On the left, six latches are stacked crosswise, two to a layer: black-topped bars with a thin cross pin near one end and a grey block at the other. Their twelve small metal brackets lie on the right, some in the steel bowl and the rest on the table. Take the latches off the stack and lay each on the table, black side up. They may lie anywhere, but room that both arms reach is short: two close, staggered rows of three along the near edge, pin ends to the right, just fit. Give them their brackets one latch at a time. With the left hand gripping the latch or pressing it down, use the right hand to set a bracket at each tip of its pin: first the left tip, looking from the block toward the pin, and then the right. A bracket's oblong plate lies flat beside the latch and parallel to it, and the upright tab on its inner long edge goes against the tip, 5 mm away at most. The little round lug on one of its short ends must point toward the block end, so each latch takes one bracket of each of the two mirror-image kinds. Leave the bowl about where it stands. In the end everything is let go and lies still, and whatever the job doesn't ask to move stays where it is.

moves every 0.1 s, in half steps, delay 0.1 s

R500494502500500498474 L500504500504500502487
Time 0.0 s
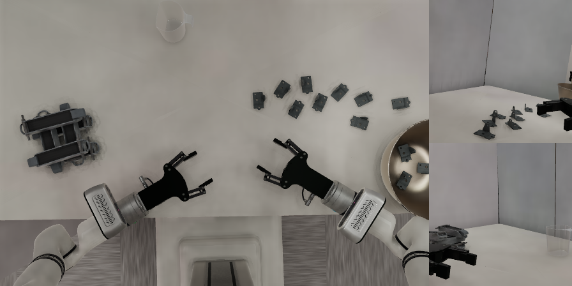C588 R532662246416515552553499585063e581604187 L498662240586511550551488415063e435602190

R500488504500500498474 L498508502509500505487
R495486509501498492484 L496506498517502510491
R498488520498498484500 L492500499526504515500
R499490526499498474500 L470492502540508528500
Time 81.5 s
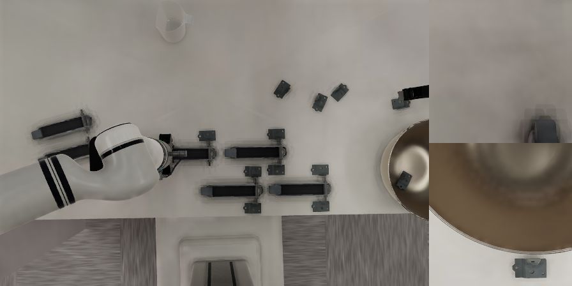C588 R615670281513598512402515485030e602569222 L478679246503600500499500600030e433571228

R494506503
R492502503
R496502500
R496502500
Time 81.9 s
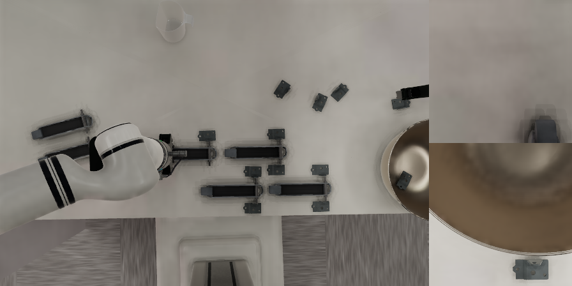C588 R615671281513598512402515486030e600570222 L478679246503600500499500600030e433571228

R496502500
hold
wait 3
R503510490
R506522481
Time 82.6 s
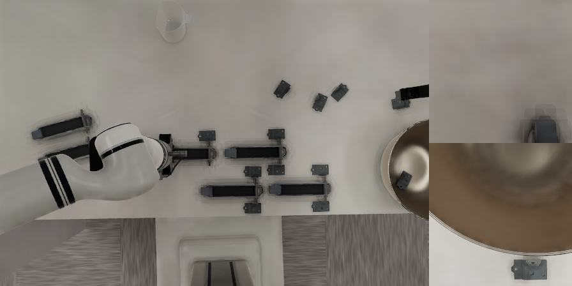C588 R614671281512598513402514485030e601570222 L478679246503600500499500600030e433571228

R513530472
R513532470
R509526475
R508518481
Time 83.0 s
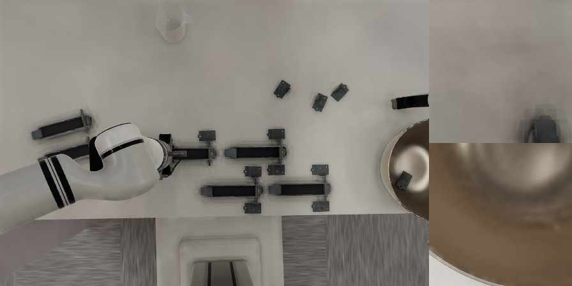C588 R616677276512598513402514486030e602573219 L478679246503600500499500600030e433571228

R503508492500500500488
R502504496500500500488
R502500498500500500492
hold
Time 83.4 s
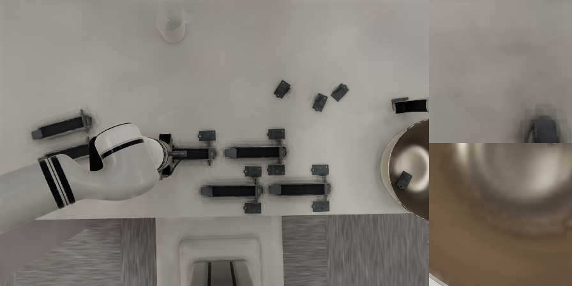C588 R616678275512598513402514485019e603574217 L478679246503600500499500600030e433571228

R504500498
R506500497
R504500500
R502500500500500498490
R500500500500500500490
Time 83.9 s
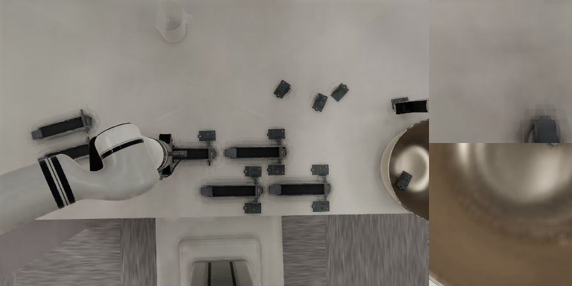C588 R616678275512598513402514486014e603574217 L478679246503600500499500600030e433571228

R500500500500500500494
hold
hold
hold
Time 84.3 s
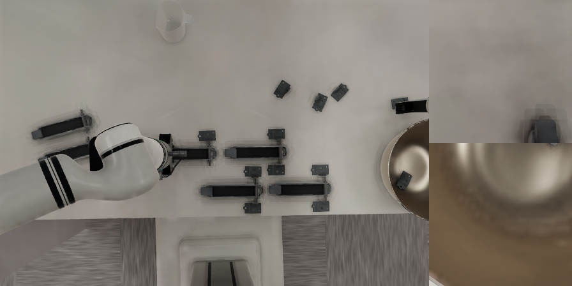C588 R616678275512598513402514486013e604573217 L478679246503600500499500600030e433571228

R500500500500500500504
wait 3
R498482498
R498466498
R485456492498496498500
R468452482498494498500
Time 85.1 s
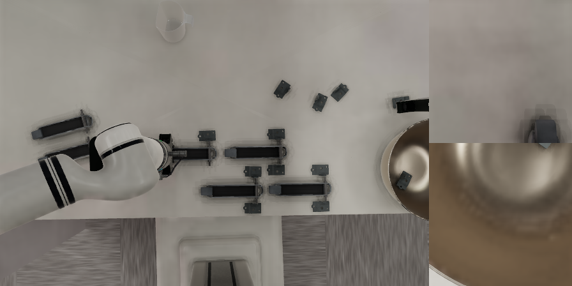C588 R612671274512599512402513484013e607571215 L478679246503600500499500600030e433571228

R430464474496472498500
R415478464492452497500
R393490460486424500500
R389494461484402498500
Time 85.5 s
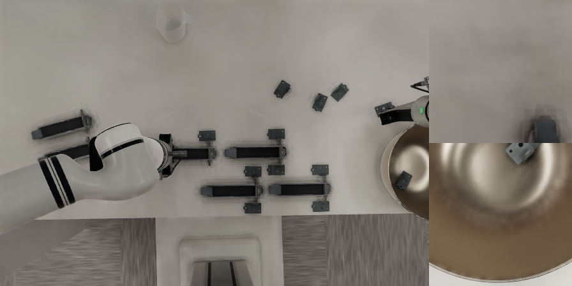C588 R596667267509599510414513450013e609569215 L478679246503600500499500600030e433571228

R379496462484396502500
R375498463484394504500e469512524
R379496462489394505500e464516522
R376498460489394507500
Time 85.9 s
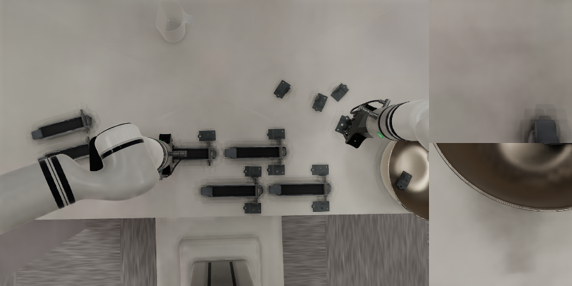C588 R572667260503600504476504403013e603569220 L478679246503600500499500600030e433571228

R378498460491394509500
R374496461493394511500
R374496461495394513500
R372496461496394515500
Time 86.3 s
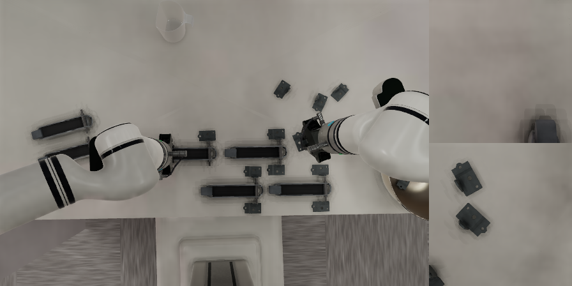C588 R548666252496600498554500416013e594570226 L478679246503600500499500600030e433571228

R374496459498394516500
R376496456500394518500e429516516
R370496455500406516500e419520514
R361498450502418516500
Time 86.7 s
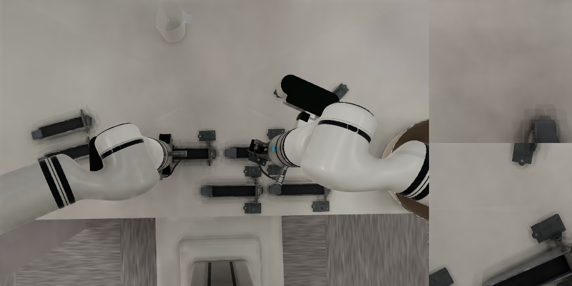C588 R520665243489599491598510484013e577572230 L478679246503600500499500600030e433571228

R370506453501448512500
R388516457499478506500
R430528472498490502500
R461536480
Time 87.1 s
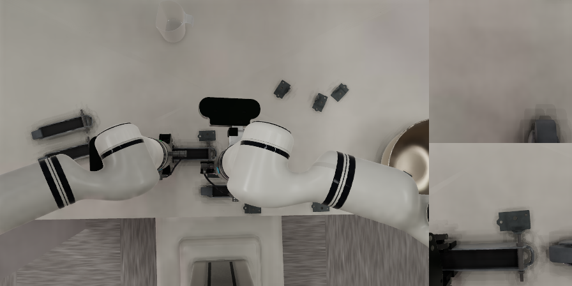C588 R502668236486598489599514500013e564575231 L478679246503600500499500600030e433571228

R489536491
R493528493
R498524500
R497520504
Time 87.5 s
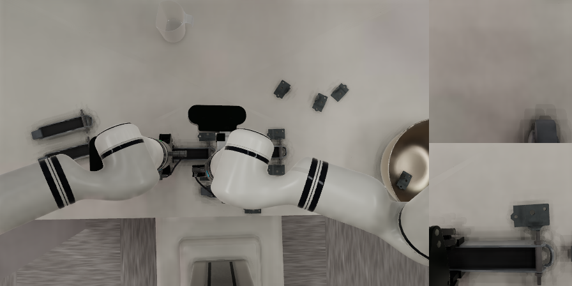C588 R501674236486598489599514501013e560577229 L478679246503600500499500600030e433571228

R497516506
R497510508e488490503
R495508505e489488505
R497508506
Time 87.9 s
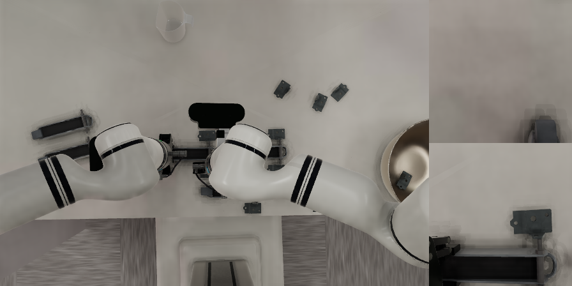C588 R501677238486598489599514501013e558577229 L478679246503600500499500600030e433571228

R498506504
R498502502
R498500502502500500514
R498500502502500500513
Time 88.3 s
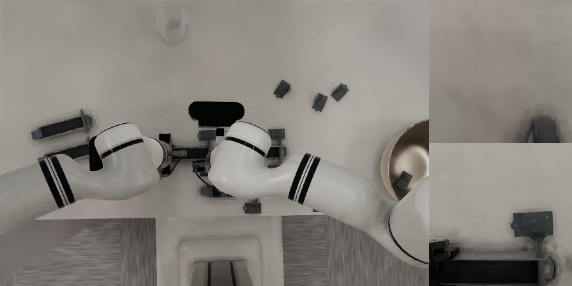C588 R501678238486598489599514501020e557577229 L477679246503600500498500600030e433571228

R498500500500500500509
hold
hold
hold
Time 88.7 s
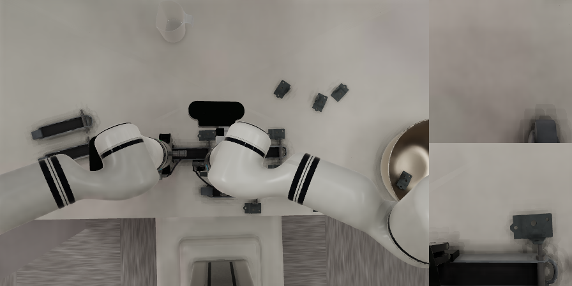C588 R500677238486598489599514501026e558576229 L478679246503600500498500600031e433571228

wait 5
R504484502500500500506 L500500500500500500515
R506468503500500500506 L500500500500500500515
R522456519500504500500 L500500500500500500513
R538450530502508498500
R564460549501532492500 L500490500
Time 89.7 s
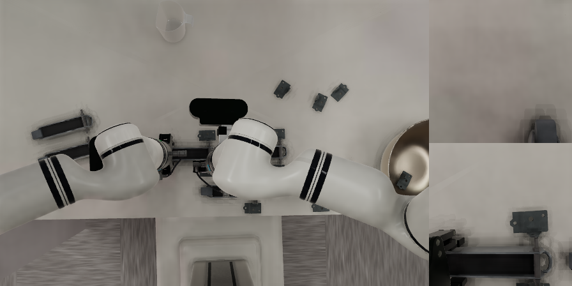C588 R503670240486598489599514499030e563573231 L478679246503600500498500600044e432570228

R582472559501552490500 L498478500
R599488567502576486500 L489460507
R603496570502594484500 L479448511
R605500570504600485500 L458452519502494498500
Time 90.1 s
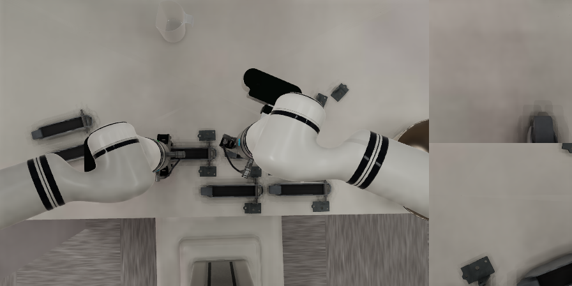C588 R520666252491599495585505447030e573570233 L476672246503600499499501600044e428567228

R603500568507600487500 L440460523502492496500
R605500566509600489500 L413472530501486494500
R605500568509602491500 L402480536503482492500
R607500568511600495500e538512483 L388486538503478492500e425488448
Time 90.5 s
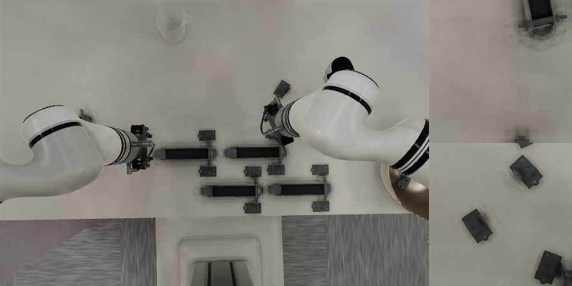C588 R543666267498600506515506401030e583570231 L459665253509600502491499600044e415561222

R605500566514600496500e532516482 L386486538501478492500e435494447
R608504562512600499500 L384488538501478492500
R604502564514598500500 L385488536501478490500
R598510559512572501500 L399490532499482492500
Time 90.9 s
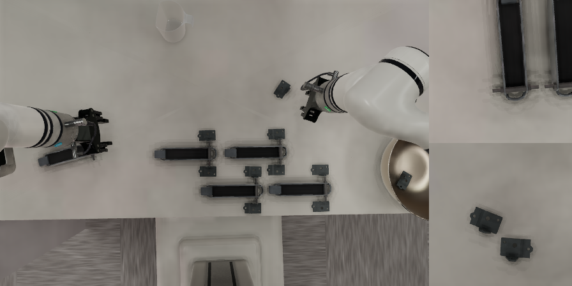C588 R561666279505599513451514414030e587571229 L439663260515599504480499598044e406559215

R587518552510548501500 L415492526500486496500
R558524533506528499500 L448494518500492498500
R528528517502510500500 L463496510
R505518505 L484498504
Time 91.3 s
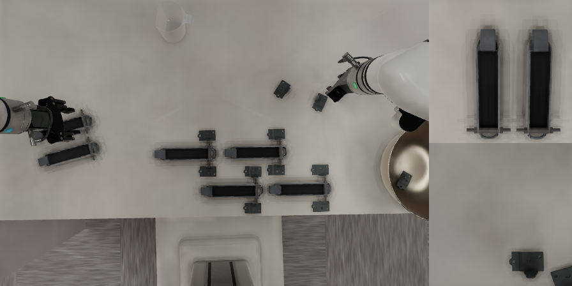C588 R573671287508598516434517427030e588572228 L425661264516599504475500597044e404559213

R500506502
hold
hold
hold
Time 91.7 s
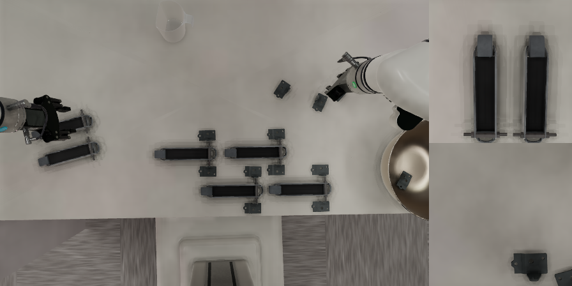C588 R573672287508598516433517428030e587573228 L425661264516599504475500597044e404559213

R502506498 L488508497
R506510497 L475516495
R513520494 L442538487498498502500
R517526492 L419552481498498504500
R513526490 L419558477498496504500
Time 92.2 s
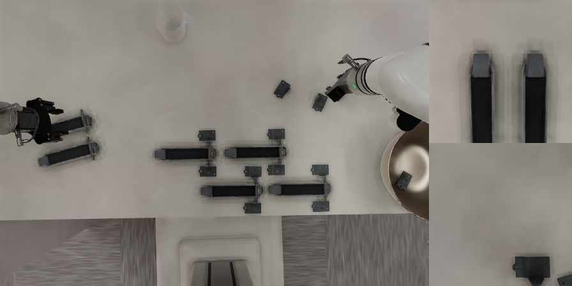C588 R575675286507598517433517428030e586574227 L414668262515599504476500597044e405563212

R511520493 L436554483
R509514495 L465546490
R509512495 L490538497
R508508497500498498487 L504524503
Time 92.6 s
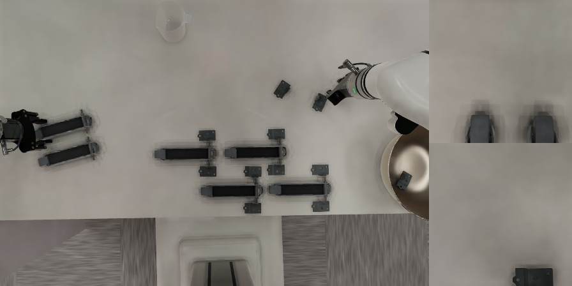C588 R576678286507598516433517428030e586575226 L405677259514599503474500597044e409569213

R506504497500498498487 L504516503
R504500500500500498482 L500508504502500502460
R502500500500500500489 L500502504500500502460
R502500500500500500494 L494500499500500502469
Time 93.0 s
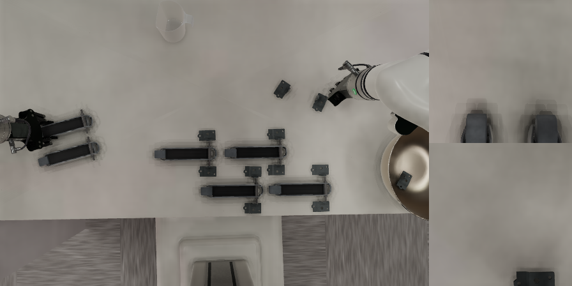C588 R577678285508598516434517427012e586576226 L406679260514599504474500597030e411571214

L496500498500500500470
L496500498500500500470
L496500500500498502470
R502500500500500500505
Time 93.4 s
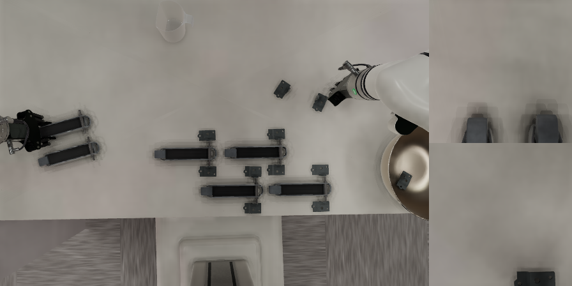C588 R577678285507598516434517427012e586576226 L406679260514599504474500596030e411571214

L496500498
L496500498
hold
hold
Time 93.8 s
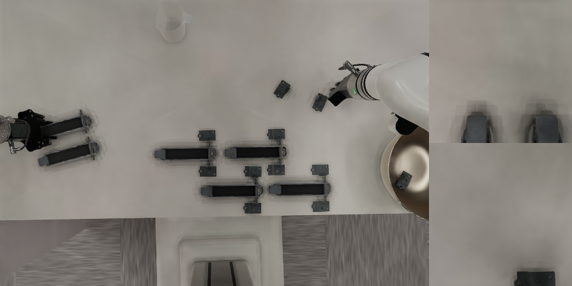C588 R577678285508598516434517427012e587575226 L406679260514599504474500596030e410570213

R500486498 L498482500
R500474496 L498466500
R491460491 L520456485
R484454482500498498500 L543454469498502500490
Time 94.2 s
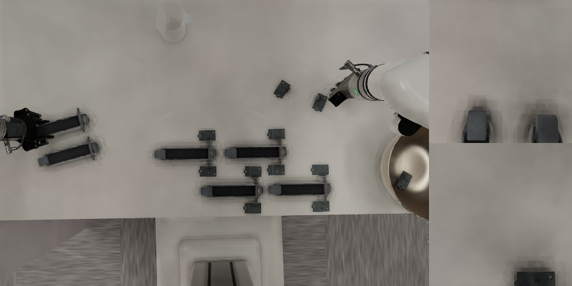C588 R574672283507598516434517427012e590574226 L409673258514599504473500596030e404566209

R458464467498482498500 L578468446498512500490
R442474453496470497500 L599480434500516502490
R420488437492444497500 L620488421500522502490
R411494430490422497500 L618490424500522504490
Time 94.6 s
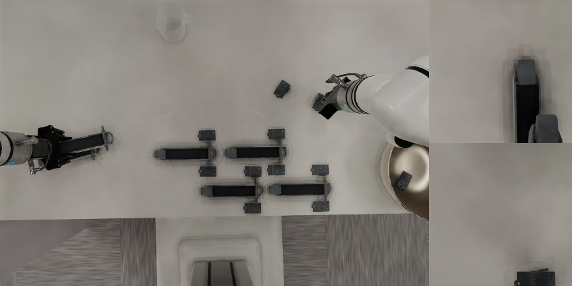C588 R563668274505599514454515412012e592573226 L427669246512599502481500598030e399561205

R401498427490412499500 L624492425500524502490e509516505
R393498426490406501500 L626492429502524502490e520534514
R392498424490406503500e469512508 L619500431500520500490
R392498424493406505500e463514506 L607506437500516500490
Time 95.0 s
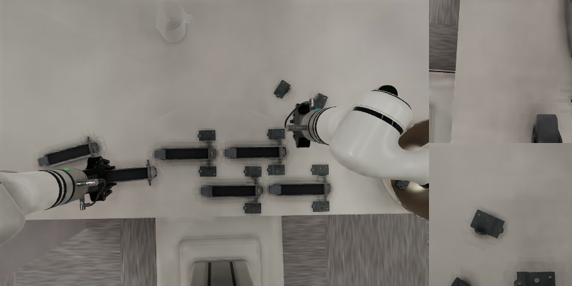C588 R543668259498600507521508402012e588573227 L452668230511599500494500600030e401564206

R392500422495404507500 L579522456500508500490
R392498420497404508500 L557536469500506498490
R390498422499406510500 L526536485
R390498422499404512500 L515532490
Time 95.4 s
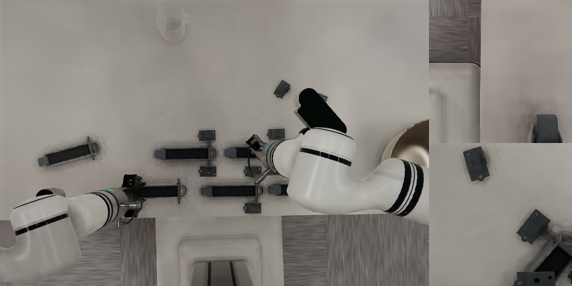C588 R522668243491600501579508440012e579574229 L463674224510599500498500600030e407573208

R392498420501410512500 L508524499
R394498420503416512500 L508516497
R403500427503440510500 L506510497
R414502436501464508500e432514490 L506508497
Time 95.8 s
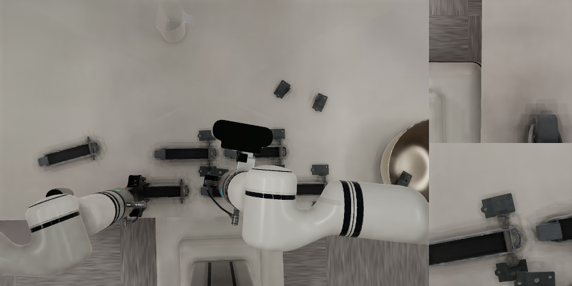C588 R500668226484599495599516495012e566575230 L463678224510599500498500600030e409575208

R440506455500480504500 L506504499
R460508470500492502500 L504504498
R480506488 L504502498
R493502495 L504502498
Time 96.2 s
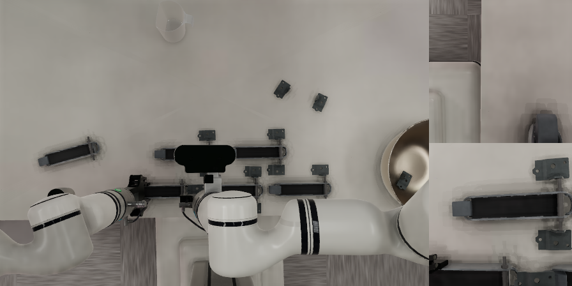C588 R494669221483598494598517502012e560577229 L463679224511599500498500600030e409576208

L504500498
L504500498
L504500498
L504500498
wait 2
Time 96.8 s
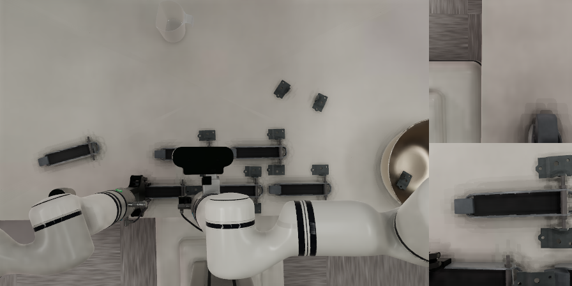C588 R494669221483598494598517502012e558577229 L464679224511599500498500600030e409576208

hold
R489494511
R481486524
R465482544
R457482560
R465506544500502500500
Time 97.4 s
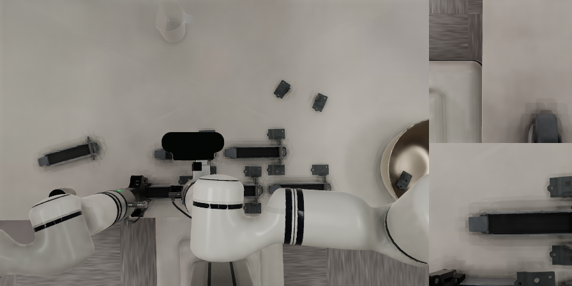C588 R488666231483598495599517502012e554574229 L464679224511599500498500600030e409576208

R478530519e465494494
R490534499e477498495
R492526499
R498526496
